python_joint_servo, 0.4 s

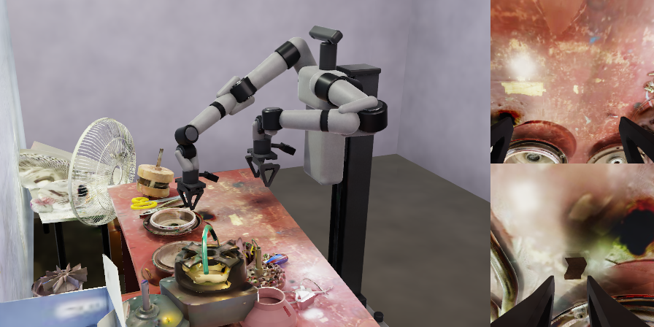R joints -58 -11 -56 -30 -100 -65 -23, 503 10 34, 6 1 -100, -34 94 -1, 27. L joints -19 83 -16 -142 -20 -48 -86, 307 193 177, 0 3 -100, -1 100 3, 89. Camera 912 1700 821, -32 -88 -34, -94 34 0
right.servo_j([-1.004, -0.184, -0.979, -0.519, -1.737, -1.132, -0.394])
right.gripper.move(0.027)
left.servo_j([-0.330, 1.444, -0.282, -2.473, -0.340, -0.845, -1.501])
left.gripper.move(0.089)

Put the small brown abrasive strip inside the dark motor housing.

right.servo_j([-0.968, -0.206, -0.922, -0.505, -1.818, -1.144, -0.383])
right.gripper.move(0.029)
